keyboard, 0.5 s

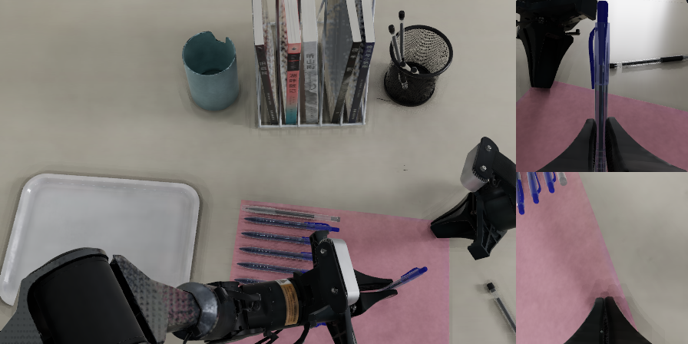R 238 839 283, -70 72 -4, 41 45 80, 0. L 141 797 186, 90 38 21, 22 1 -98, 7. Camera 853, -2 92 40, 100 2 0

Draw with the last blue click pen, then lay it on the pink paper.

R> s1 L> a8 f1 s46 e5 x7
